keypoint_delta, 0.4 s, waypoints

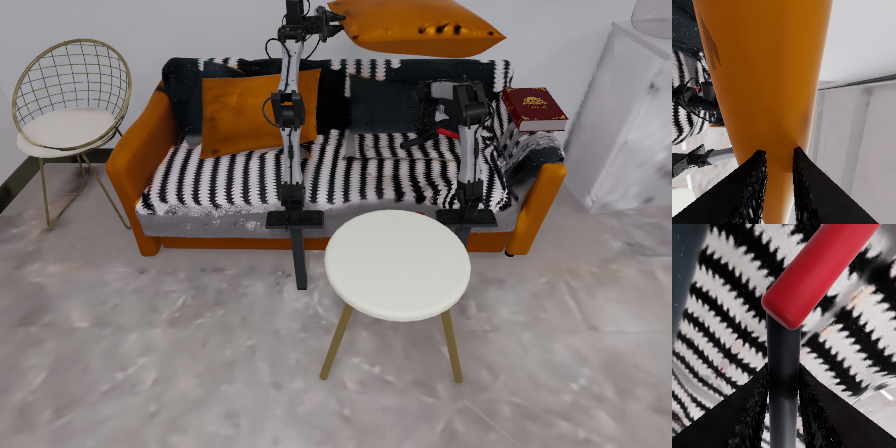R 351 979 1562, 2 98 20, 58 15 -80, 30. L 26 511 1543, 97 1 24, 0 -100 3, 24. Camera 1459, -1 68 73, 100 1 0

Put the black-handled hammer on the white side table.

R500471494517499493482492541 L499499499501525501500478502
